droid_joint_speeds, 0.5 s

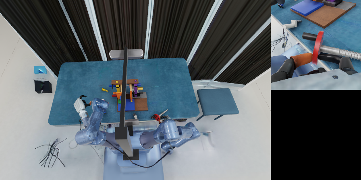R joints 6 -101 -20 -108 -56 105 17, 198 -248 43, 50 75 -43, 75 -62 -20, 8, tips 4 104 103, -8 114 130, -13 79 74, -29 85 66, -47 88 59. L joints -83 -118 53 -118 -46 114 -90, 352 346 189, 69 -53 -50, 70 68 24, 52, tips 0 95 122, 14 141 136, 23 76 91, 36 82 75, 55 87 71. Camera -157 -29 1265, 47 -2 -88, -5 -100 -1

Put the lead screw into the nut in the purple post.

[0.01, 0.09, -0.04, -0.25, -0.07, 0.11, -0.12, 1.00, 0.000, 0.000, 0.000, 0.000, 0.000, 0.000, 0.000, 0.000, 0.000, 0.000, 0.000, 0.000, 0.000, 0.000, 0.000, 0.00, 0.00, 0.00, 0.00, 0.00, 0.00, 0.00, 0.46, 0.000, 0.000, 0.000, 0.000, 0.000, 0.000, 0.000, 0.000, 0.000, 0.000, 0.000, 0.000, 0.000, 0.000, 0.000]
